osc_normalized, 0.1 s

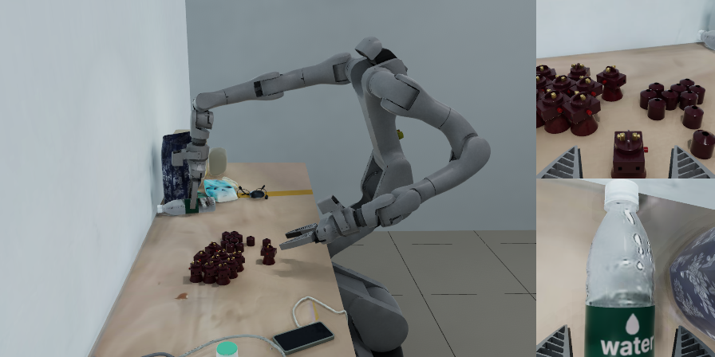R 641 -174 51, 15 1 -99, 12 -99 1, 83. L 324 288 90, 84 -33 -43, -37 -93 0, 71. Camera 552 1782 853, -10 -93 -34, -99 11 0

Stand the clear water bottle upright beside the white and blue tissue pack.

[0.009, 0.003, -0.031, 0.000, 0.000, 0.000, -0.40, 0.000, 0.000, 0.000, 0.000, 0.000, 0.000, -0.17]
